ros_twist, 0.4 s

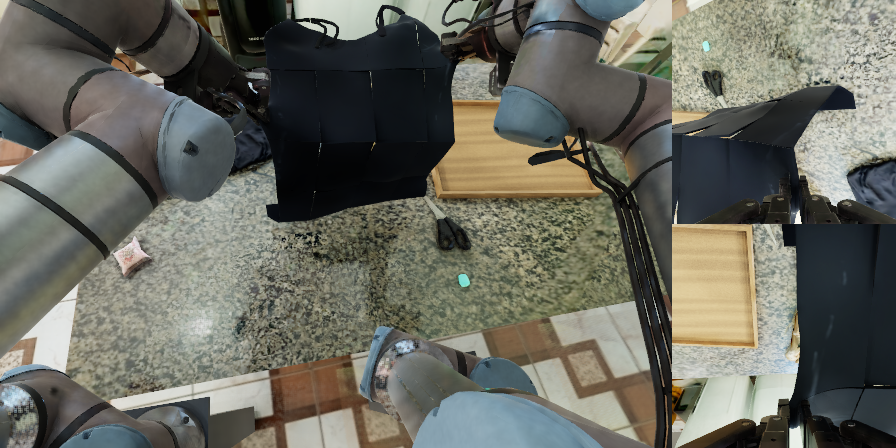R 552 -326 390, 66 -3 -75, 5 100 1, 11. L 464 33 365, 22 -45 -86, 18 89 -42, 9. Camera 51 4 777, 44 -13 -89, -16 -98 7

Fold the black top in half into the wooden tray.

right_twist: {linear: {x: 0.030, y: -0.049, z: 0.010}, angular: {x: 0.00, y: -0.03, z: -0.02}}
right_gripper: {position: 0.000}
left_twist: {linear: {x: 0.037, y: -0.047, z: 0.003}, angular: {x: -0.07, y: -0.04, z: -0.05}}
left_gripper: {position: 0.000}
